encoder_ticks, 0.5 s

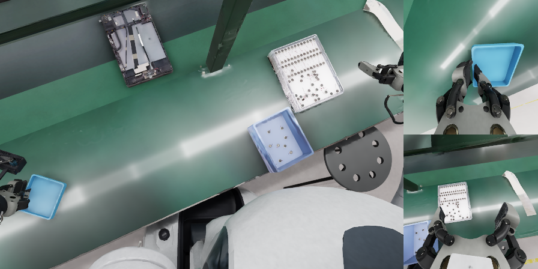R joints -86 -73 114 -118 -57 -24 66, 457 -349 215, 80 20 -57, 25 -97 0, 121. L joints 140 -48 -130 -93 49 -44 -42, 124 582 41, 23 -8 -97, -32 -95 0, 3. Camera 149 200 854, 16 -11 -98, -2 -99 11
1065,1213,3342,703,1395,1770,2798,121,3636,1501,567,988,2610,1544,1566,3

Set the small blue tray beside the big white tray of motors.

1065,1213,3342,703,1395,1770,2798,121,3691,1526,546,966,2576,1564,1577,0
